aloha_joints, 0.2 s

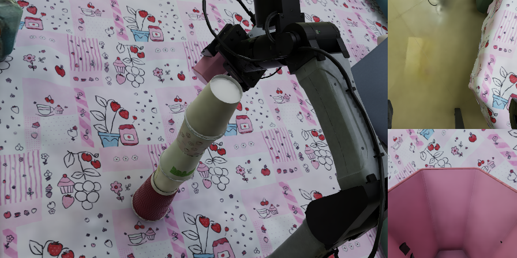R joints -10 98 109 -68 -2 50, 413 -295 305, 55 -5 -83, -72 -53 -44, 66. L joints 14 76 98 -84 6 10, 269 277 322, 46 1 -89, 3 -100 0, 98. Camera 76 199 846, 32 -53 -79, -50 -80 33
[0.241, 1.327, 1.704, -1.474, 0.101, 0.182, 1.00, -0.166, 1.703, 1.899, -1.180, -0.039, 0.866, 0.67]

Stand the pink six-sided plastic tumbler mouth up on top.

[0.241, 1.327, 1.704, -1.474, 0.101, 0.182, 1.00, -0.158, 1.665, 2.030, -1.195, -0.053, 0.698, 0.65]
